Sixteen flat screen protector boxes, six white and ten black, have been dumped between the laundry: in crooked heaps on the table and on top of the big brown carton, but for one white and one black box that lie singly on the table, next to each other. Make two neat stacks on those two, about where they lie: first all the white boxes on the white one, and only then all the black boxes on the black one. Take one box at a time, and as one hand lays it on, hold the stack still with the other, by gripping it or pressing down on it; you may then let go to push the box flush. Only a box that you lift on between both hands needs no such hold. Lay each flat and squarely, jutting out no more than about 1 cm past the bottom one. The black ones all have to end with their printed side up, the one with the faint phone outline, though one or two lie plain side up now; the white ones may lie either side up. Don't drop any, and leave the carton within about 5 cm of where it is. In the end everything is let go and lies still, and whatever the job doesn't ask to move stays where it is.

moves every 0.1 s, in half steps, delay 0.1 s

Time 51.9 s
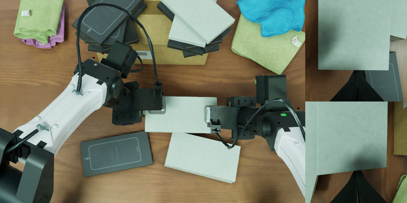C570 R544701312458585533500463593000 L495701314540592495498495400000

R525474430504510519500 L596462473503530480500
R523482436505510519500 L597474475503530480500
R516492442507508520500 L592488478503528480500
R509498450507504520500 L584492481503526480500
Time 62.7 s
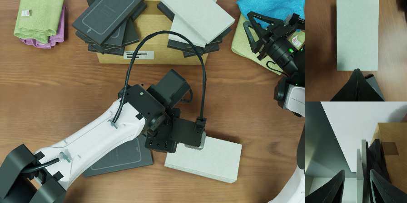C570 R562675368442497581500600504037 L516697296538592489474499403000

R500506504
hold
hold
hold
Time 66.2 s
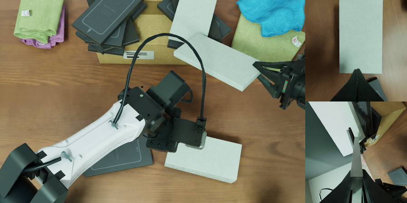C570 R558661325428531562506592462012 L517700296539591491474501403000

R562516423532478450490 L489550489496500505500
R566536435534472445490 L490538492
R558558434534458445490 L491534490
R547570424530448450490 L489534489
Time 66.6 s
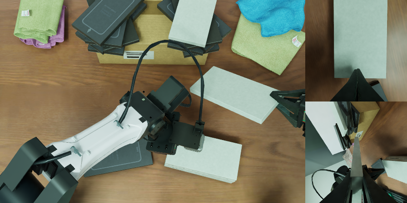C570 R567666310429543556523589460012 L517706296539592491474501403000

R510578407531440469490 L489534489
R482582392532436489490 L489534489
R461578406533446504490 L488532491
R455570427535456509490 L487530489497500503500
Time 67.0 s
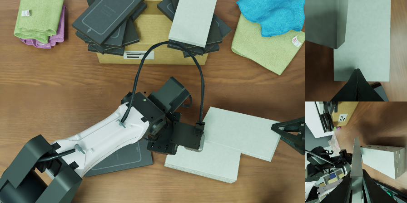C570 R569679295420547537539588473012 L517708297539592491474501403000

R459546463532474506490 L487526489
R463532484522486504490 L487522489
R475512497514496503490 L489518489
R481500499505502508490 L488518491
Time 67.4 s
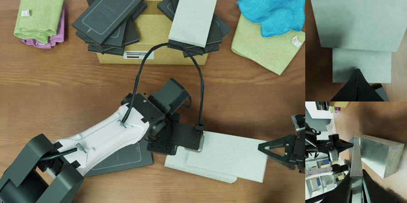C570 R564689288414542528542591492012 L517709297539592491474501403000

R487494499503506510490 L490516492
R489494502503506510490 L493512495
R490494503501506509490 L493510495
R490494503501508509490 L493508495
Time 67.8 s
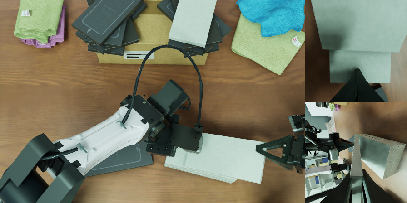C570 R563689288413542527542591494012 L516710296539592490474501403000

R492494503502506507490 L493508495
R495494502500506504490 L493508495
R499494504 L495506496
R500496500 L495506496
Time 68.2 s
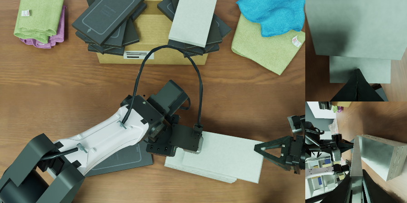C570 R562689288413539530538592493012 L516710296539592490474501403000

L495506496
L495506496
L495506496
L495506496
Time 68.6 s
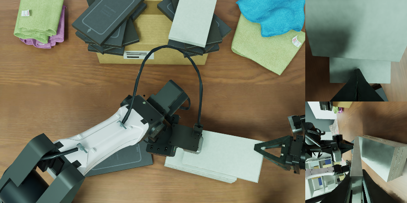C570 R562688288413538530538592493012 L516710296539592490474501403000

L493506495
L495506496
L495506496
R492506503497496501490 L495506496
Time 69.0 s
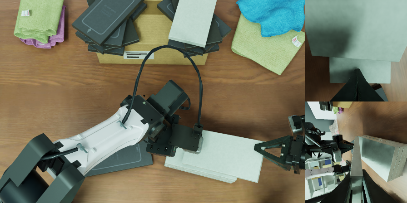C570 R562688288413539531538592493012 L516710296539592490474501403000

R484510509496494500490 L495506496
R485516511496492500490 L495506496
R489516513497494501490 L495506496
R493518512497496501490 L495506496
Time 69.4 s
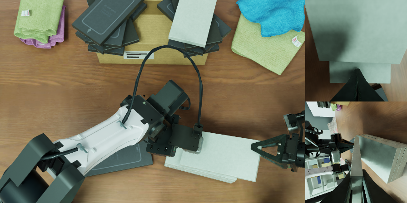C570 R560690289412540527540592494012 L516710296539592490474501403000

R493520512 L495506496
R491520512494496504490 L495506496
R490518509494496504490 L495506496
R493516506497496503514 L495506496
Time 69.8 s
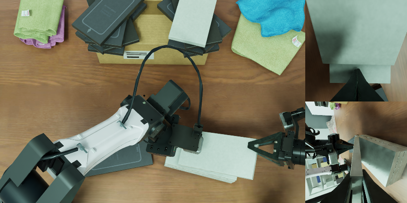C570 R559692290412540525540591493012 L516710296539592490474501403000

R499514504500496500510 L495506496
R507526498501496498515 L495506496
R515538495499496497507 L495506496
R517554494501496498516 L495506496
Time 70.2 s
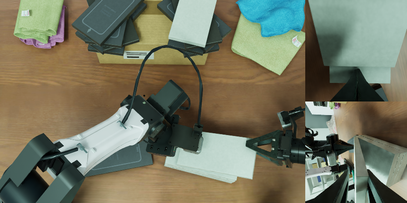C570 R559693291412540525540592493026 L516710296539592490474501403000

R519566495501496496513 L495506496
R516568493501496496506 L495506496
R512566492 L495506496
R507558488496498500519 L495506496
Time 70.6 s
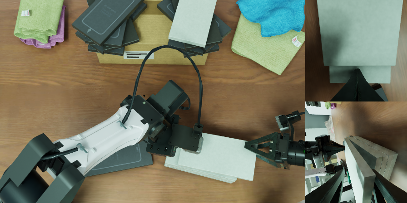C570 R561704291412541525540591494040 L516710296539592490474501403000

R501552485492498503519 L495506496
R509532493495498502509 L495506496
R520516503501496498500 L495506496
R539506498504496495500 L495506496
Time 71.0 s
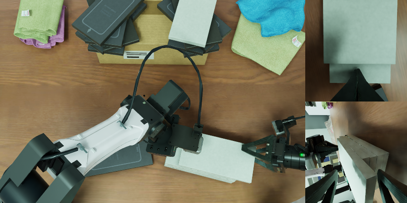C570 R561708290411539524538592491059 L516710296539592490474501403000

R555502491504496495500 L495506496
R560506483504494495500 L503488503503500499500
R557510481505490493500 L510472513507500494500
R543512484505488491500 L508454512504500495500
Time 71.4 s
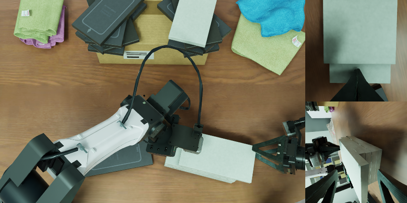C570 R567707289411538526536593489059 L516710296539592490474501403000

R528514487505490493500 L505436508
R524510483523470479500 L509418510507500494500
R526506478540452464500 L519400518513500490500
R515510472550440459500 L526394527517500485500
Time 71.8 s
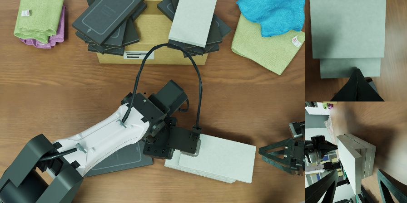C570 R571707288412541523541591496059 L513708293533593484475493404000

R502514467553436458500 L527402530517500483500
R501518470553434456500 L524426526517500485500
R502518473555430453500 L521442523514500486500
R505516476554432454500 L519446522513500488500
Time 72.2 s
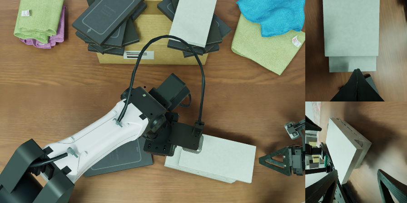C570 R572708285417554512555577531059 L514702294534593485474494404000

R507514477553434456500 L519448522513500488500
R505514476551432456500 L521448523514500486500
R505514476552430454500 L521450523514500486500
R503514480552432454500 L522450521514500486500
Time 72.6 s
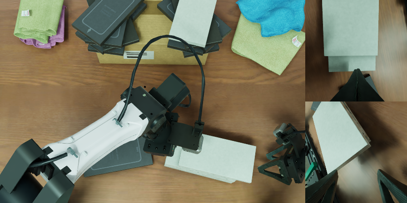C570 R571708282429570507556549567059 L514702293534593485475493404000

R503514482549434457500 L522450521514500486500
R495514485549434457500 L518456520513500488500
R491516486550432455500 L514468514510500491500
R495512490532450467500 L506486507
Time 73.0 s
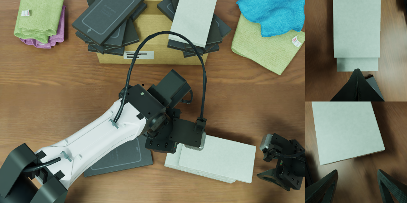C570 R570709281446583510539514591059 L516697296538592489474499403000

R501510492514470480500
R507510494504484491500
R507508494500490494500
R508506497500492494500
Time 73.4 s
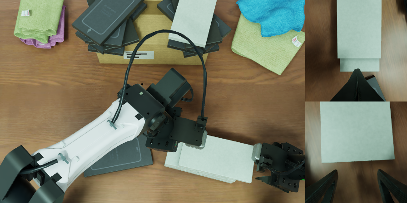C570 R569710280452587512526501597059 L517696296539592490474501403000

R507506498500494494500
R507506498500494496500
R503504499
hold
